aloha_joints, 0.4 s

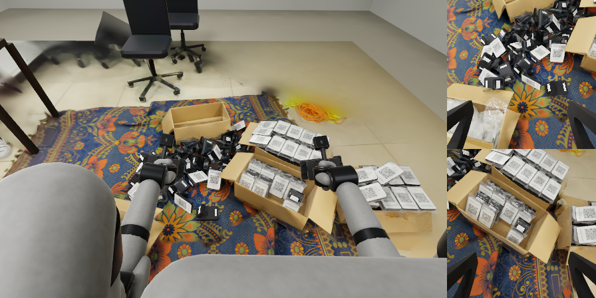R joints 6 15 1 -97 0 40 -1, 587 -284 742, 73 -13 -67, 2 -98 20, 89. L joints 6 14 -1 -98 0 40 -1, 586 265 739, 74 9 -67, -5 -98 -19, 90. Torso joints 640. Base. Camera 64 61 1364, 69 0 -72, 1 -100 2
[0.111, 0.249, -0.018, -1.704, 0.000, 0.697, -0.018, 1.00, 0.104, 0.257, 0.010, -1.695, 0.004, 0.697, -0.011, 0.99, 0.640, 0.000, 0.000, 0.000]

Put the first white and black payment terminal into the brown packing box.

[0.111, 0.249, -0.018, -1.704, 0.000, 0.697, -0.018, 0.99, 0.104, 0.257, 0.010, -1.695, 0.004, 0.698, -0.011, 0.99, 0.640, 0.018, 0.007, -0.005]
